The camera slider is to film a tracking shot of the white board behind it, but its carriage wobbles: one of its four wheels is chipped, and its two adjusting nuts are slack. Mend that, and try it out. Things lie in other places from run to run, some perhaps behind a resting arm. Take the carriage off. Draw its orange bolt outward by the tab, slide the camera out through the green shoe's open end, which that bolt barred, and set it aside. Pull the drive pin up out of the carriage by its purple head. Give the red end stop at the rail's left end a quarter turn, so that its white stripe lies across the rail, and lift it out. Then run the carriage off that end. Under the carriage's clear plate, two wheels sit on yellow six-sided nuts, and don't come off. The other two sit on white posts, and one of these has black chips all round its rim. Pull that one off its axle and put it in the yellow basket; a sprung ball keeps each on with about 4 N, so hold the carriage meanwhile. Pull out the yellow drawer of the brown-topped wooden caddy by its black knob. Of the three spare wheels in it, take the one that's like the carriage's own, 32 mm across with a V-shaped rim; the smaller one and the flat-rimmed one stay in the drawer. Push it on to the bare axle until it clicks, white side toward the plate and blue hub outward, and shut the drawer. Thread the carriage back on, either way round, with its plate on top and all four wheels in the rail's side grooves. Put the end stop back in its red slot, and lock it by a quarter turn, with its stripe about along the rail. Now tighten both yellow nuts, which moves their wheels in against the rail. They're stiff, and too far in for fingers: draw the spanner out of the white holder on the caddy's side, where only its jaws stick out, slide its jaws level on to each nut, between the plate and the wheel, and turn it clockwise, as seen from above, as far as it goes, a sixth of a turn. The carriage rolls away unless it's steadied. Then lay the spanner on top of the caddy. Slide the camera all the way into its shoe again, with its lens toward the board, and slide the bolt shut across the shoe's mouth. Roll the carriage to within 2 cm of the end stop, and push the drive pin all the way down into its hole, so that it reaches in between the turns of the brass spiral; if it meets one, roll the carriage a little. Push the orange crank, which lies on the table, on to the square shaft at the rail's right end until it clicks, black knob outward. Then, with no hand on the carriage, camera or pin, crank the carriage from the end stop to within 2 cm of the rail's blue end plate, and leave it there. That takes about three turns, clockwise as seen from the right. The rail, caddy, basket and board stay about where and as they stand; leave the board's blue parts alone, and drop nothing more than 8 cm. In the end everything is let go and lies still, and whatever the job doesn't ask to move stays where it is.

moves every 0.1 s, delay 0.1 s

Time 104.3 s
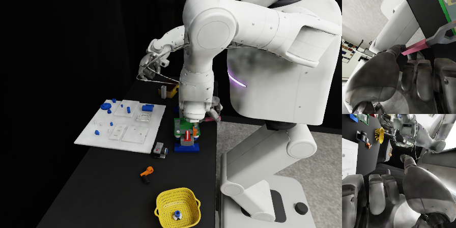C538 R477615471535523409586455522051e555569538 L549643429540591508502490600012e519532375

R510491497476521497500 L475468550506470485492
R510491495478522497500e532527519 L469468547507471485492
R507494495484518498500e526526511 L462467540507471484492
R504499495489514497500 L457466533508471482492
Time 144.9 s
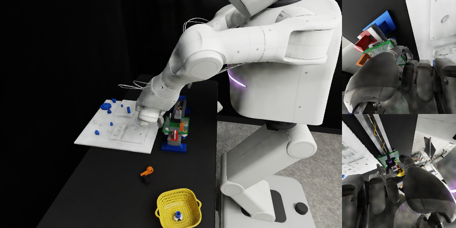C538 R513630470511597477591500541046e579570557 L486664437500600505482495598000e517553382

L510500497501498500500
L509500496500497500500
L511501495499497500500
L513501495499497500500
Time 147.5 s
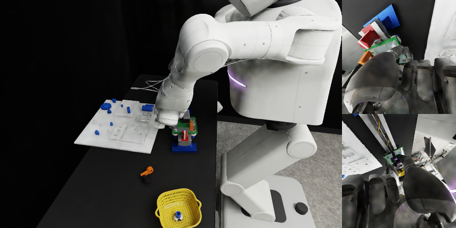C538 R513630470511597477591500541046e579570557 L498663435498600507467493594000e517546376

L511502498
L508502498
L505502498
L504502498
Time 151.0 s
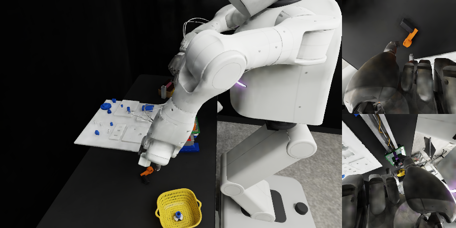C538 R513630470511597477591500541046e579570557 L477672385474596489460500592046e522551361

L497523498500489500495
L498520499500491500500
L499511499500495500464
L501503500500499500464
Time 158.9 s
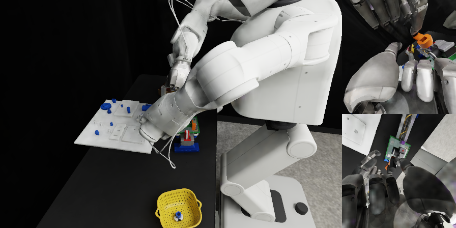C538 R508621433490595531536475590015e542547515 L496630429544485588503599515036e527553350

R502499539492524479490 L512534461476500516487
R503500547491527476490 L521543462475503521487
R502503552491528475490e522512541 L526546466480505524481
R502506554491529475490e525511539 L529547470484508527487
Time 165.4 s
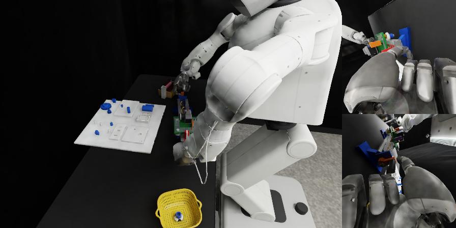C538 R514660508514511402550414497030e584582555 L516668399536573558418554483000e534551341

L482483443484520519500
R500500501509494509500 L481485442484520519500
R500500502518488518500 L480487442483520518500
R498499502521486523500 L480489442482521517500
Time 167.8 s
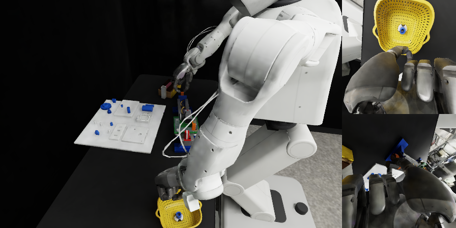C538 R514661509506593463600494501015e592571561 L498662343493598484410501543000e538536338

R491500500499500499490
R487503500
R485506500
R485513500
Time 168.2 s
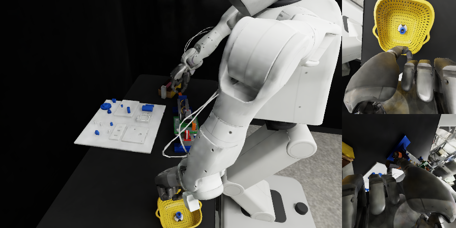C538 R509662509508592462600493502015e588572559 L498662343493598484410501543000e538536338

R485519500
R492524499
R499526500
R509524501
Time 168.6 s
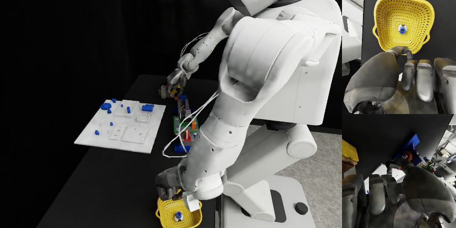C538 R506672509507592462600493502015e582576556 L498662343493598484410501543000e538536338

R516522501
R522515501
R524508502
R524499502
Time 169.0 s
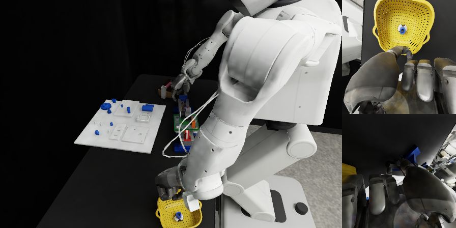C538 R513678509507592462600493502015e584578556 L498662343493598484410501543000e538536338

R524493502
R518484502
R514478502
R505474501
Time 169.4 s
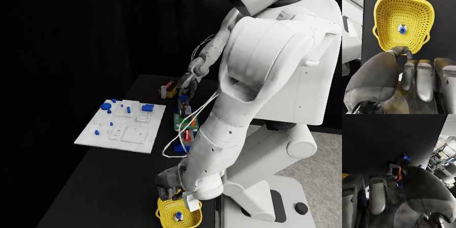C538 R524673509508592462600492502015e592574560 L498662343493598484410501543000e538536338

R498473501
R489475501
R484478501
R478484501
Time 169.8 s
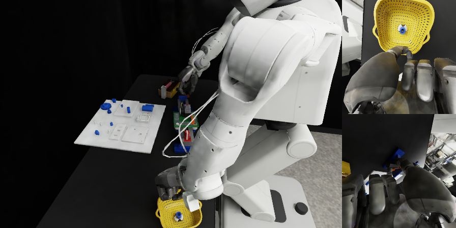C538 R521664509508592462600492502015e596571562 L498662343493598484410501543000e538536338

R475491501
R474500500
R474507500
R479515500
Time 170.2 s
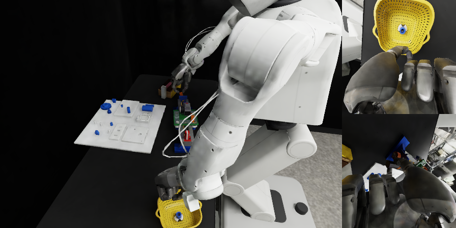C538 R510662509508592462600492502015e588572560 L498662343493598484410501543000e538536338

R483520501
R491524501
R498525501
R508523501
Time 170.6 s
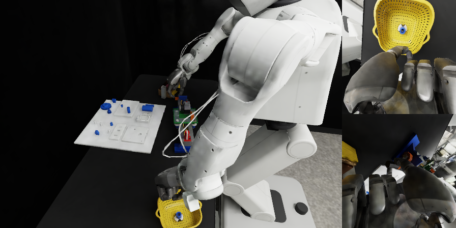C538 R506672509508592462600492502015e582576556 L498662343493598484410501543000e538536338

R514521501
R520515502
R524509502
R525499502
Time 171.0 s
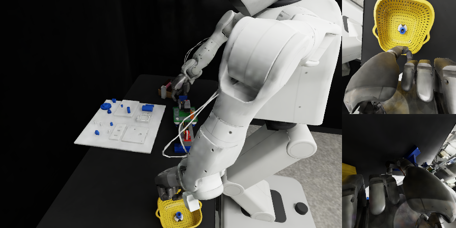C538 R513678509507592462600493502015e584578556 L498662343493598484410501543000e538536338

R525492502
R518484502
R513478502
R505474502
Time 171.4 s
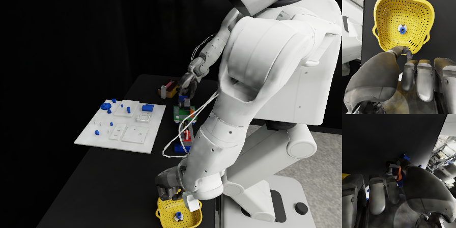C538 R523674509508592462600492502015e591575560 L498662343493598484410501543000e538536338

R498473501
R489475501
R483478501
R481485501
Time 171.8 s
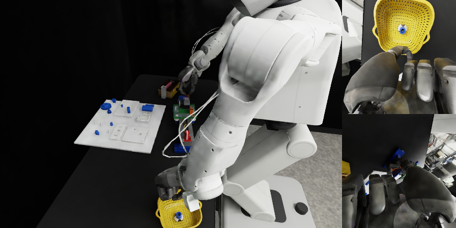C538 R520663509508592462600492502015e596571562 L498662343493598484410501543000e538536338

R483492501
R486497501
R489499501
R494500501
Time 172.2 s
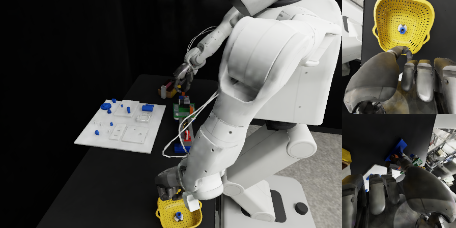C538 R515661509508592462600493502015e593570561 L498662343493598484410501543000e538536338

R498500501
R499500502
R499500502
hold
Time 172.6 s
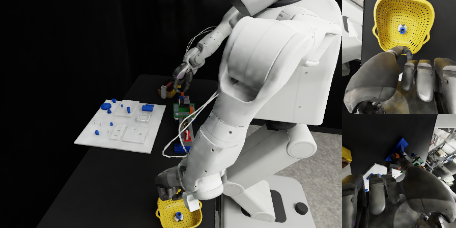C538 R514661509508592462600493502015e592571561 L498662343493598484410501543000e538536338

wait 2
R495500500
R491501500
R487505499
R485507499
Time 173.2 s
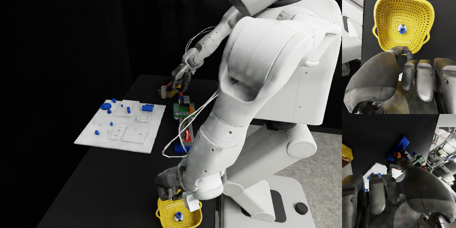C538 R512661509507592462600493502015e590571560 L498662343493598484410501543000e538536338

R486514499
R486520499
R494524498
R501525498
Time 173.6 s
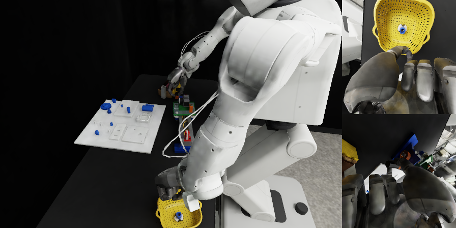C538 R506669509507592462600493501015e583575557 L498662343493598484410501543000e538536338

R510523499
R516520499
R522514499
R526508500
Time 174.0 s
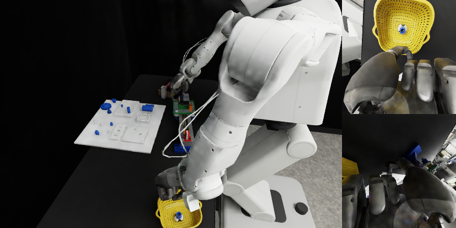C538 R511677509507592462600493501015e583578556 L498662343493598484410501543000e538536338

R526498500
R525491500
R519483500
R514478501
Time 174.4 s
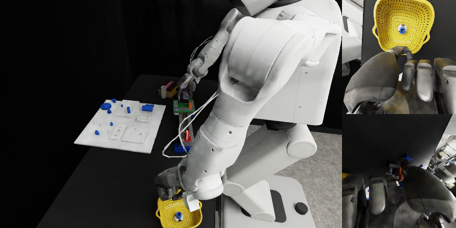C538 R521676509507592462600493502015e590576559 L498662343493598484410501543000e538536338

R507479501
R501481500
R497486500
R496490500
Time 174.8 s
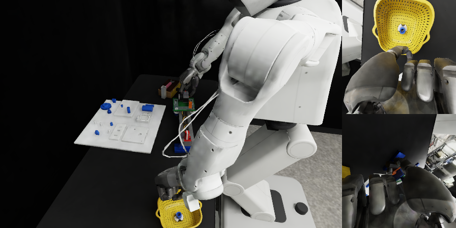C538 R524667509508592462600492502015e596572562 L498662343493598484410501543000e538536338

R497495500
R499498500
hold
hold
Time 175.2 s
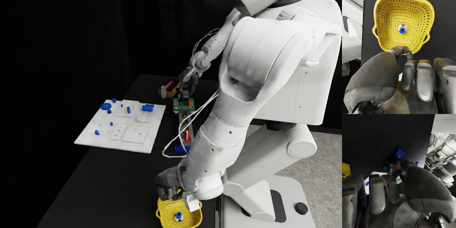C538 R523666509508592462600493502015e597571562 L498662343493598484410501543000e538536338

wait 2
R500500499
hold
R500500499501500499525
R500500499501500499525
R500500500500500500516
hold
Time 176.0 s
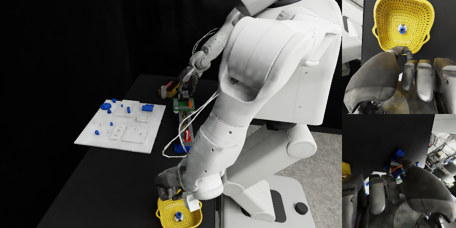C538 R523666509508592462600492501033e597571562 L498662343493598484410501543000e538536338

hold
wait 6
R500490505
R499480511
R499472514500500500509
